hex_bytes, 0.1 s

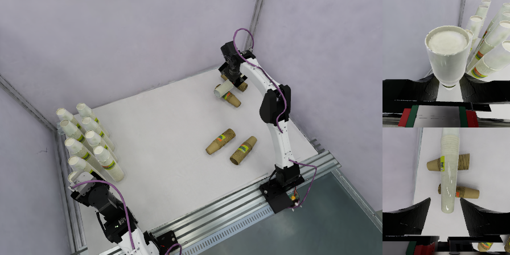R 196 862 810, 19 82 54, 67 29 -68, 81. L -380 782 235, -82 16 56, 56 -1 83, 45. Camera 1002, 0 86 51, 100 0 0

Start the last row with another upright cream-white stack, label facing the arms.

8067FF7FA7FE8028090FD8008008008008008009FF
